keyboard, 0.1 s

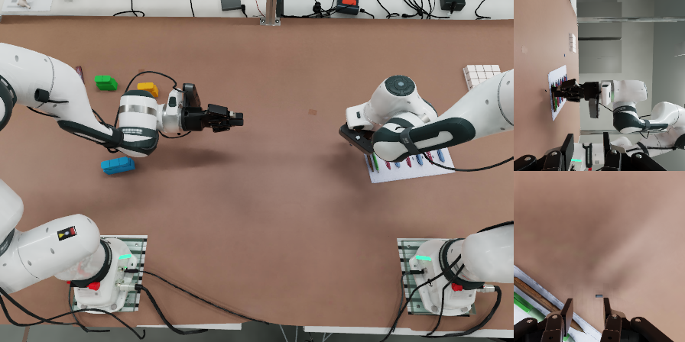R 360 1002 442, 1 100 -1, -74 1 67, 38. L -50 843 450, 100 0 -1, 0 -100 0, 36. Camera 1038, 0 95 32, 100 0 0

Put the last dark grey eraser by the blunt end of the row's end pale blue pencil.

R> f2
